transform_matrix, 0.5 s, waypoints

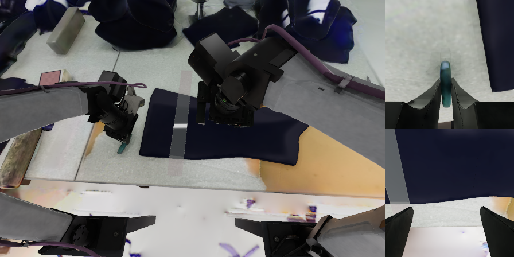R 292 -64 154, 38 0 -92, -7 -100 -2, 86. L 285 252 20, 11 -5 -99, -35 -94 1, 12. Camera 69 1 568, 43 2 -90, 3 -100 -1
right matrix: 0.921 -0.067 0.384 0.292 -0.070 -0.998 -0.005 -0.064 0.383 -0.022 -0.923 0.154; gripper: 0.086
left matrix: 0.932 -0.347 0.110 0.285 -0.343 -0.938 -0.053 0.252 0.122 0.011 -0.993 0.020; gripper: 0.012

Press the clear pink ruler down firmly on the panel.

right matrix: 0.892 -0.060 0.448 0.299 -0.047 -0.998 -0.039 -0.069 0.449 0.014 -0.893 0.173; gripper: 0.087
left matrix: 0.936 -0.341 0.089 0.279 -0.339 -0.940 -0.037 0.256 0.096 0.005 -0.995 0.014; gripper: 0.036
